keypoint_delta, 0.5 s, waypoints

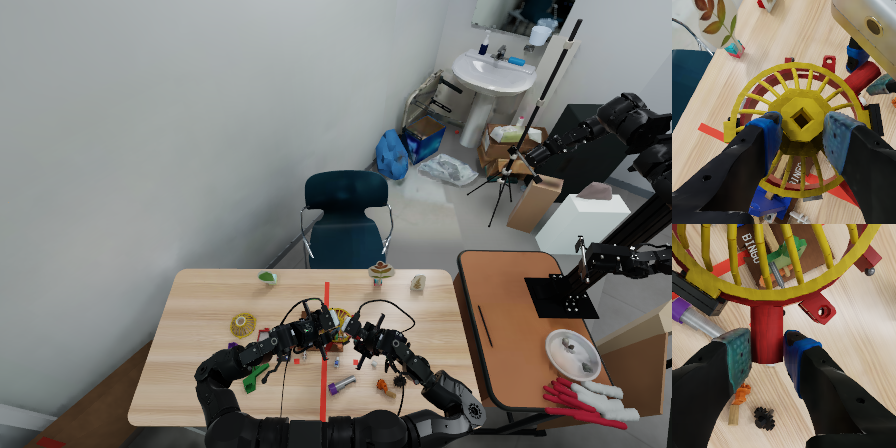R 61 1000 352, -38 84 38, 47 -18 86, 15. L -8 938 371, 67 60 44, 38 23 -89, 24. Camera 1273, -1 78 62, 100 1 0

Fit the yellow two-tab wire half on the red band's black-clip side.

R500500500507498513492503487 L501501497491495520510506477
